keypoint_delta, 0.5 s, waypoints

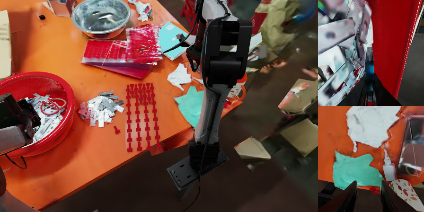R 154 586 565, -3 100 -9, 72 8 69, 37. L -480 630 400, -43 53 74, -26 -85 45, 10. Camera 706, 0 84 54, 100 -1 0

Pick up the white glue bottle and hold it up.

R534560508523506513493497524 L497506500497500497491484507
